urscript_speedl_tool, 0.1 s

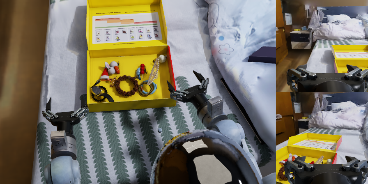R 150 1057 632, -40 27 88, 91 3 41, 103. L -245 1044 542, -10 24 97, 99 1 10, 103. Camera 1223, 0 88 47, 100 0 0

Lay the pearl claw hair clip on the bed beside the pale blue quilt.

speedl(in_tool([-0.017, -0.014, 0.054, -0.13, -0.31, 0.18]), a=5) # right
rq_move(0) # right
speedl(in_tool([0.000, 0.000, 0.000, 0.00, 0.00, 0.00]), a=5) # left
rq_move(0) # left
